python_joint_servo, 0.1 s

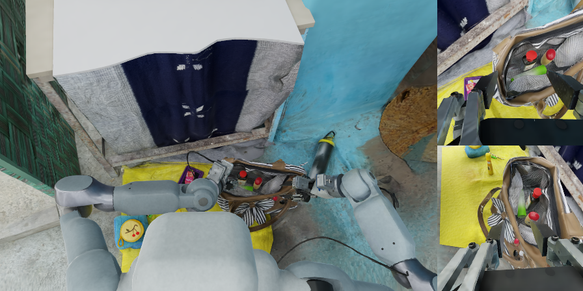R joints -76 25 26 100 15 -2 -63, 358 -272 298, 17 63 -76, 98 -13 11, 38. L joints 6 -62 63 -111 -102 24 -64, 424 -72 291, 50 -29 -81, -51 -86 0, 69. Camera -2 -21 1483, 42 -1 -91, -1 -100 1
right.servo_j([-1.327, 0.430, 0.447, 1.753, 0.265, -0.027, -1.091])
right.gripper.move(0.038)
left.servo_j([0.107, -1.081, 1.099, -1.945, -1.778, 0.415, -1.111])
left.gripper.move(0.069)

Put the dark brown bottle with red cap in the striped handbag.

finish()
